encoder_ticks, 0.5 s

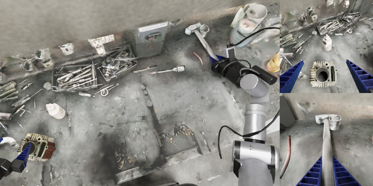R joints -37 -39 -18 -55 -65 46 -137, 620 -451 56, 87 16 -46, 18 -98 1, 24. L joints 45 66 59 -123 109 51 117, 341 414 220, 76 -31 -57, -38 -93 1, 103. Camera 197 5 885, 34 -7 -94, -19 -98 0
1622,1604,1846,1428,1303,2575,487,24,2563,2797,2716,646,3287,2625,3375,103

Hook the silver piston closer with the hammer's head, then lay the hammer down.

1815,1619,1800,1167,1364,2587,643,0,2563,2797,2716,646,3287,2625,3375,103
